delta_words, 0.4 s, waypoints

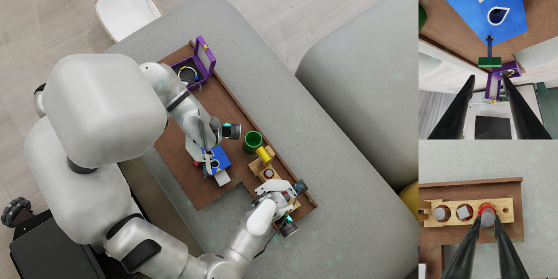R 198 1019 166, 48 82 32, 53 2 -85, 17. L -4 984 351, 1 87 50, -100 0 3, 37. Camera 1145, 0 95 30, 100 0 0

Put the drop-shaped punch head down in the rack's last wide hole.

R right 3 down 4 away 2 tipnear 4 tipleft 5 close 17 L right 0 tipaway 0 open 1
